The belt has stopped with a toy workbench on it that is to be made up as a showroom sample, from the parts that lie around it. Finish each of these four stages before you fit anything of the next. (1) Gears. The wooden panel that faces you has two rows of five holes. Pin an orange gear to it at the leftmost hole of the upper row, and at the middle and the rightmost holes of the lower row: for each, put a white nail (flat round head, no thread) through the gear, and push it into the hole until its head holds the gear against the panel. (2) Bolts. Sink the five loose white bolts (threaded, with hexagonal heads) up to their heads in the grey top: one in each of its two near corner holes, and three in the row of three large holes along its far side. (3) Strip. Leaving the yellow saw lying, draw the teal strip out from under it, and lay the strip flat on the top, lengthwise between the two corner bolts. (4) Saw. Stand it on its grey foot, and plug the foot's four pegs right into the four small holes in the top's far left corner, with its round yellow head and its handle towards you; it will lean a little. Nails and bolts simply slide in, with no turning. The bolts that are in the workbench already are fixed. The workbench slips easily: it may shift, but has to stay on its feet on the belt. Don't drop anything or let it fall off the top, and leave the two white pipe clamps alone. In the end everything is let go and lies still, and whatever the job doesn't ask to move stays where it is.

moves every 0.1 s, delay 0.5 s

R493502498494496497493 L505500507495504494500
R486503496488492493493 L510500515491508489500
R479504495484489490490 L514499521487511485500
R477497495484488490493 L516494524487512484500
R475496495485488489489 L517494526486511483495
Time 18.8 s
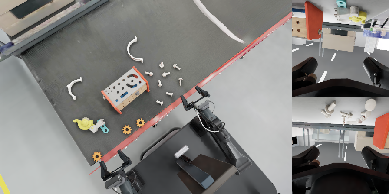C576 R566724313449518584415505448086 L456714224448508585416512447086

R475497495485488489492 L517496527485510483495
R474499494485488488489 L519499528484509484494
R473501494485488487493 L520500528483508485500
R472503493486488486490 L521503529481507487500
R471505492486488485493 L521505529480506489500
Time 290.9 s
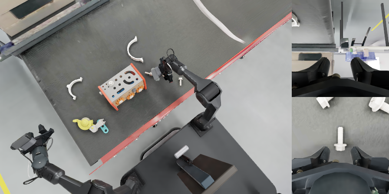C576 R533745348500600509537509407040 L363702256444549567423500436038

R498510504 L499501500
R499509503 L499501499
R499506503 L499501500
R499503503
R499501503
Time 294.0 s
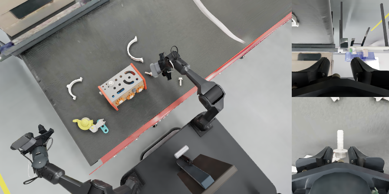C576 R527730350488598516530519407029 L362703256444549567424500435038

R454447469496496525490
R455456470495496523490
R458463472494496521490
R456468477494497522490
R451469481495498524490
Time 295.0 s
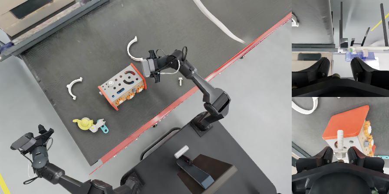C576 R499697335442581512520528406029 L362703256444549567424500435038

R450487494490506523490
R457486496490506521490
R456487498489509521490
R458486499489510521490
R465483499491509519490
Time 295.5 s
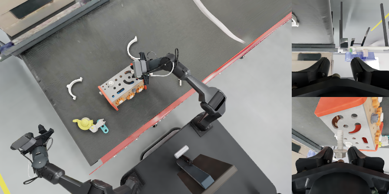C576 R483695331427568506514524404029 L362703256444549567424500435038

R469481499490509518490
R472478498491509517490
R475476499491509517490
R482477499494507514490
R489481500496505511490
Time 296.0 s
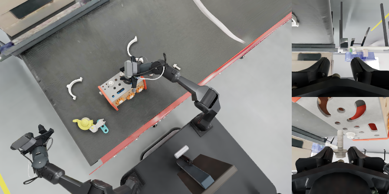C576 R467699329416554504503512401029 L362703256444549567424500435038

R493484500498504509490
R495485500499503508490
R495486500499503508490
R495486499499503508490
R495486499499503508490
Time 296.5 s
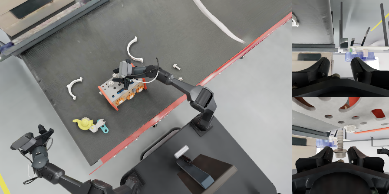C576 R458700328411545506494501400029 L362703256444549567424500435038

R496485499499503507490
R496482499499502507490
R497480499499502506490
R497478499499501506490
R498478499499502506490
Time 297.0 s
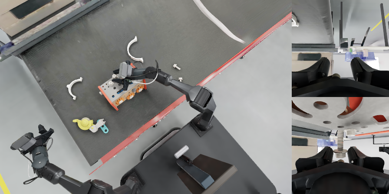C576 R457703328410543507492500400029 L362703256444549567424500435038

R498478499499501506490
R497478499499501506490
R497478498499501506490
R497477498499501506490
R498477498499501506490
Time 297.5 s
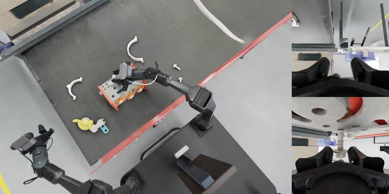C576 R457705328410542508491500400029 L362703256444549567424500435038

R498477498499501506490
R497477498499501506490
R497476497499501506490
R497476498499501506490
R500500500500500500490
hold
R499497499
R499497498
R499497498
R498491498498501503490
R497480498498501506490
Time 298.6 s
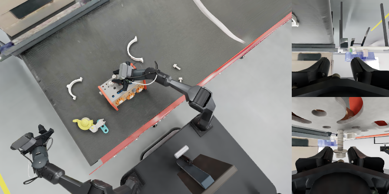C576 R457705328410542508491500400029 L362703256444549567424500435038

R497474497498501508490
R497476497499501507490
R497477497499501507490
R498478498499501506490
R498478498499502506490
R498478498499502506490
R498478498499502506490
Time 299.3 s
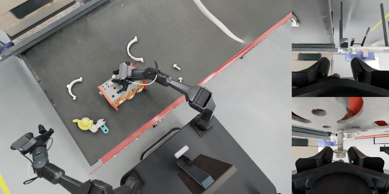C576 R457705328410542508491500400029 L362703256444549567424500435038

R498477499499501506490
R498477499499501506490
R498477499499501506490
R498477498499501506490
R498477497499501506490
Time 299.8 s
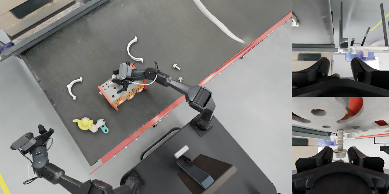C576 R457705328410542508491500400029 L362703256444549567424500435038

R497477497499501506490
R498477497499501506490
R498477498499501506490
R500500500500500500490
hold
R499497499
R499497499
R499497499
R499491499498501503490
R498479498498501506490
R497474497498502507490
R497476497498502507490
R498477498498501507490
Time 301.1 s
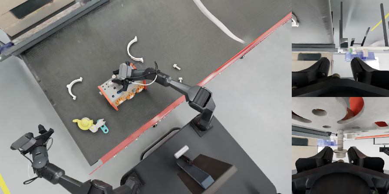C576 R457705328410542508492501400029 L362703256444549567424500435038

R498477499498502506490
R498477498498501506490
R498477498498501506490
R498477498499501506490
R498477497499501506490
R498477497499501506490
R498477498499501506490
R498477498499501506490
R498477498499501506490
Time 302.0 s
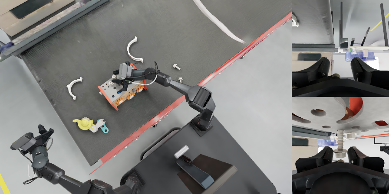C576 R457705328410542508491500400029 L362703256444549567424500435038

R498477498499501506490
R498477498499501506490
R498478498499501506490
R499481498500501505490
R500486499500501503490
R500489500
R500490500
R500491500
R500492499
R500492499
R500492499
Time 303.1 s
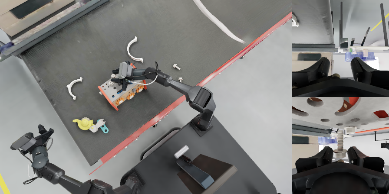C576 R456702328408539508490497401029 L362703256444549567424500435038

R500493500
R500492500
R501492500
R501493500
R501493499
R500493499
R500493499
R501496499
R501499499
R500501499
R501504499502500502490
R501505499
R500506498
R500502499
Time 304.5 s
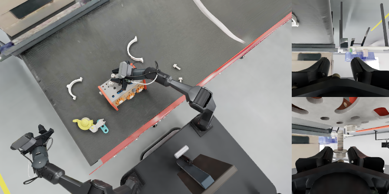C576 R456702328408539509490497401029 L362703256444549567424500435038

R500500498
R500499497
R500500497
R500500497
R500500497
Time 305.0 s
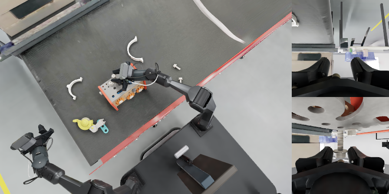C576 R456704328408537510489498401029 L362703256444549567424500435038

R500500497
R500500497
R500500497
R500500496
R500500497
R500500498
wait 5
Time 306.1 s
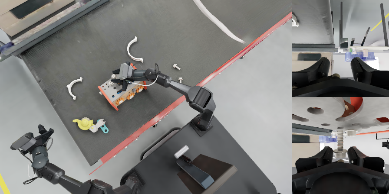C576 R456704328408537510489499401029 L362703256444549567424500435038

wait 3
R501501499
R501504499
R500506499
R500507499
R499506500
R499506500
R498506500
R496507500
R495508500
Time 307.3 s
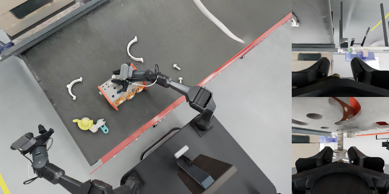C576 R456705328407537510489499401029 L362703256444549567424500435038

R494508500
R496509500
R498508500
R500507500
R502509500
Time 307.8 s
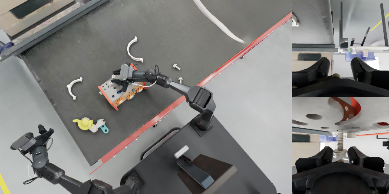C576 R456705328407536511488499401029 L362703256444549567424500435038

R502508499
R501506499
R500503499
R499502498
R499502498
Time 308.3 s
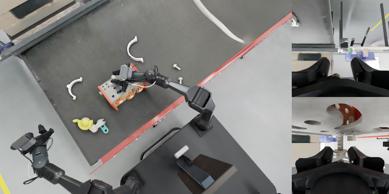C576 R455707328407536511488499401029 L362703256444549567424500435038

R499502498
R499502498
R499502498
R499502498
R499502498
R500502498
R500501498
R499502498
R500505498499498500490
R500507498
R500510498
R501512498
R501510499
R501507498
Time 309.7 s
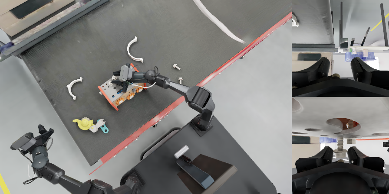C576 R456708328407536511488499401029 L362703256444549567424500435038

R500504499499498500514
R500503498499498500511
R500503498499499500509
R500502499
R500502499
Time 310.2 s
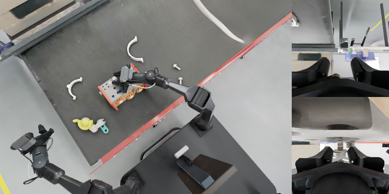C576 R456711328407536510489499401029 L362703256444549567424500435038

R500502499
R509492498
R517481497
R527469499496499500500
R533460501492499500500
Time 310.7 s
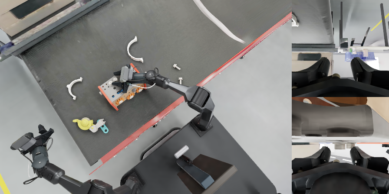C576 R456711328407536510489499401039 L362703256444549567424500435038

R538465503488500498500
R540473505485502495500
R537480506486502494500
R538487508485505492500
R541492509485507490500
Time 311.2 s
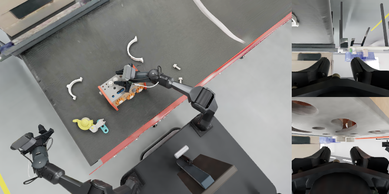C576 R461705328407537509489497401039 L362703256444549567424500435038

R534496510488507491500
R535501513488510490500
R537505514488512489500
R529505514490511491500
R530508515490512491500
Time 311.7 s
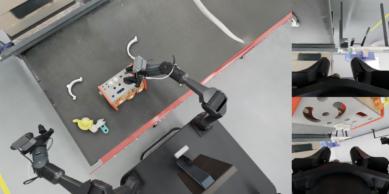C576 R476695328411545502488479403039 L362703256444549567424500435038

R532512517490514489500
R524510515492512492500
R526513516491514491505
R530516518491515490505
R523514517493513492500
